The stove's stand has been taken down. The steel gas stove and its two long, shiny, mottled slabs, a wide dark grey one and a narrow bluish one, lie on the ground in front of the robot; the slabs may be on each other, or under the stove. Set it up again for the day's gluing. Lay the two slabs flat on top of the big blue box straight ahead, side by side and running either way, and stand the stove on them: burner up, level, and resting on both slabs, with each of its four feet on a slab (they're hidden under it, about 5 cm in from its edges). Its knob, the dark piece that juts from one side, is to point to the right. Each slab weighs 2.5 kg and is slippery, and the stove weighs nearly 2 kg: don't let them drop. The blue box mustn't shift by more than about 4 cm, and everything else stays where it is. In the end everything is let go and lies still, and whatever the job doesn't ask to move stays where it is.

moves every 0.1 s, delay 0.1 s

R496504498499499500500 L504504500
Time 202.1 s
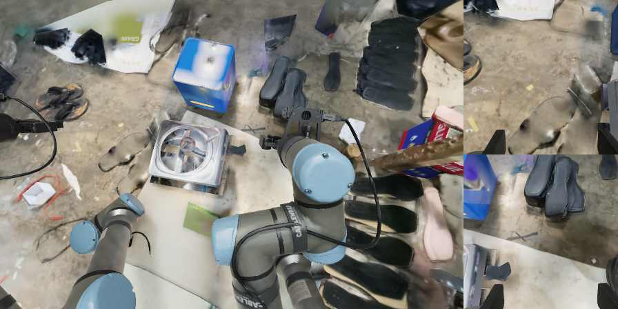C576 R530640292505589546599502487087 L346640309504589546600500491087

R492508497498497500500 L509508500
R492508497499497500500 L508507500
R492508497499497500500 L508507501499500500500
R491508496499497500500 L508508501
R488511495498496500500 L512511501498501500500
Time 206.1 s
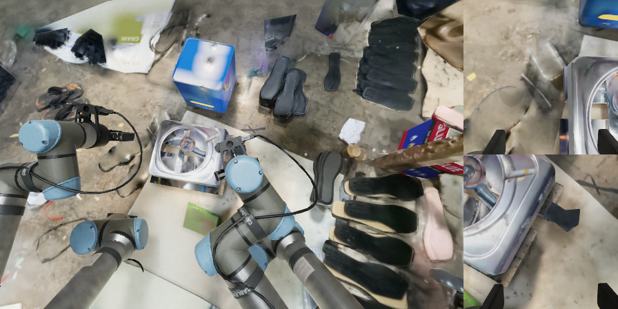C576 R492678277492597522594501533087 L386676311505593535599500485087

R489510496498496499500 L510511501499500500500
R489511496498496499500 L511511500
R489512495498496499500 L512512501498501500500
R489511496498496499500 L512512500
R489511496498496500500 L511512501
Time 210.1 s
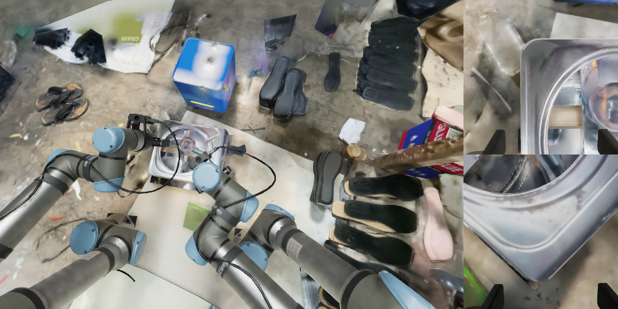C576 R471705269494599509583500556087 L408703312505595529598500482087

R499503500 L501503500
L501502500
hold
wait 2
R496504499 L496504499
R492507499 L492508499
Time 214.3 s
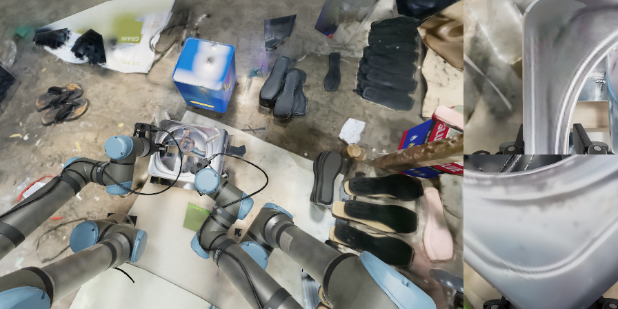C576 R468724267495600507582500557061 L404720311505596529598500482046

hold
R504497496 L502505498
R501499498 L501505499
R501499498 L501504499
hold
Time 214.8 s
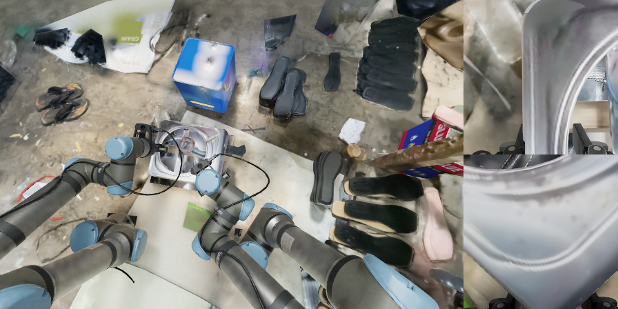C576 R469723267494600508582500557057 L404721311505596529598500482046

hold
hold
R501500500500500500530
R501500500500500500530
R501500500500500500530
R500501499500500500517
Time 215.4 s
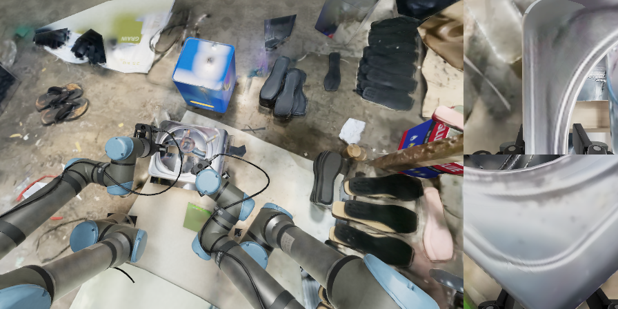C576 R469723267494600508582500557076 L404721311505596529598500482046

hold
hold
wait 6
R499503502
R497506504
R498506504
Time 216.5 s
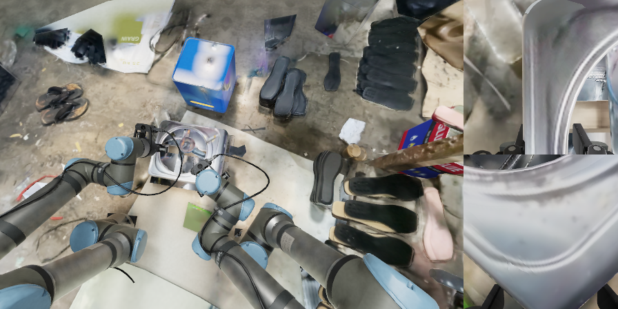C576 R468724267494600508582500557087 L404721311505596529598500482046

R498506504
R498506504
R498505503
R499503502
R499501501
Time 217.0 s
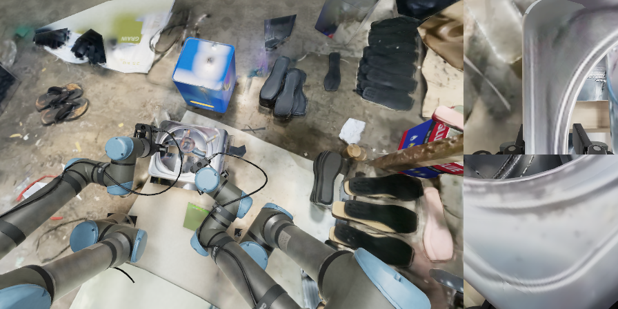C576 R467727269494600508582500557087 L404721311505596529598500482046

R499500501501500500494
R499499500501500500494 L500499500
R499499501501500500489
R499499501500500500494 L500498500
R499499502500500500490
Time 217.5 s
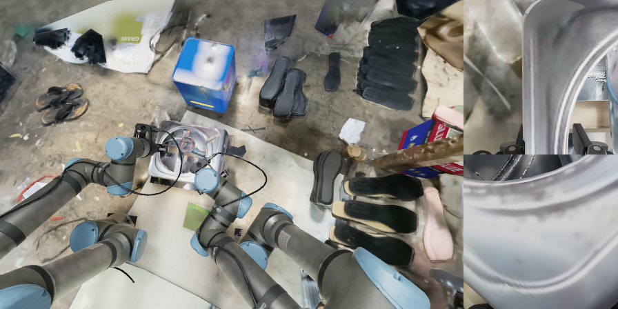C576 R467727269494599508582500557080 L404721311505596529598500482046

R499498503500500500492 L500498500
R498497504500500500487 L501498501
R497497504500500500487 L501498501
R497497503501500500482 L502498500
R497497502501500500482 L502498500
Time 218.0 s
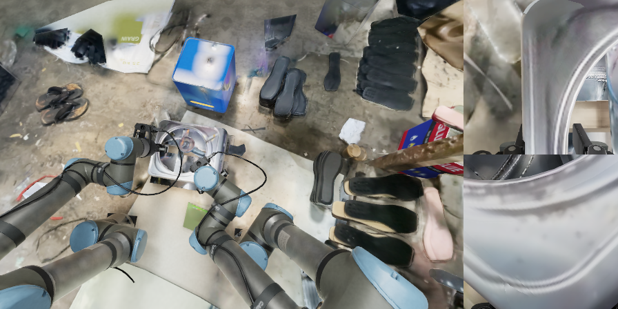C576 R467727269495600507582500557077 L404721311504596529598501483046

R498496502501500501477 L502498500
R498496502501500501477 L503499500
R498496502501500501471 L503498500
R498496502501500501472 L502498500
R497494502501500501467 L502498500
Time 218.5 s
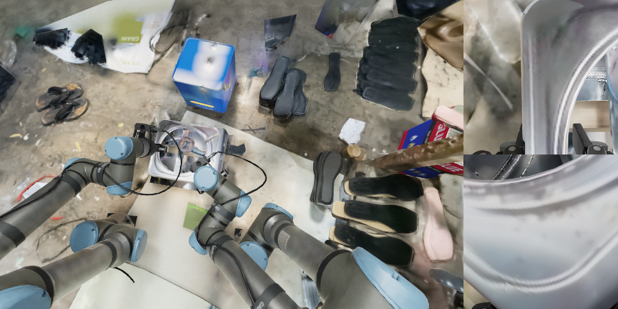C576 R467726269495600507582500557077 L404720311504596529598501482046

R497493502501500501467 L502498500
R497492502501500500467 L502497500
R497491503 L502496500
R497490503 L502495500
R497490503 L502494500
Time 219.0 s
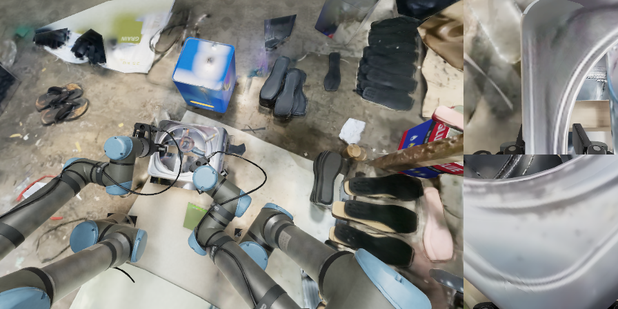C576 R467724269496600507582499557075 L404719311505596529598501482045

R497490503 L502494500
R497490503 L502495500
R497491503 L502496500
R496493503 L502497500
R496495503 L502498500
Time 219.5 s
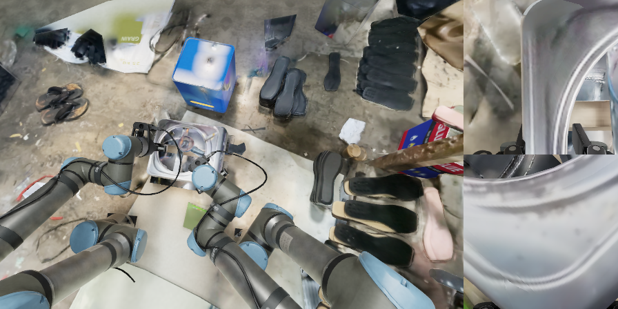C576 R468722269496600507582499557075 L404718311505596529598501482045

R496496503 L502499500
R497496502 L502499499
R497496502 L502499499
R497496502 L502499499
R497497503 L502500499
R497497503 L502500499
